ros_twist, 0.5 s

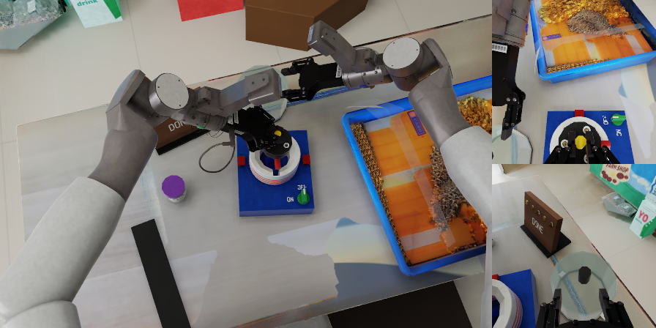R 624 -214 134, 42 72 -55, 86 -50 0, 49. L 490 -146 188, -21 -74 -64, -96 28 -1, 13. Camera 160 26 985, 34 -11 -93, -31 -95 0

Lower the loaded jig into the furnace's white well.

right_twist: {linear: {x: 0.026, y: 0.023, z: -0.019}, angular: {x: -0.03, y: 0.00, z: 0.00}}
right_gripper: {position: 0.050}
left_twist: {linear: {x: 0.001, y: -0.001, z: -0.020}, angular: {x: 0.00, y: 0.00, z: 0.00}}
left_gripper: {position: 0.000}
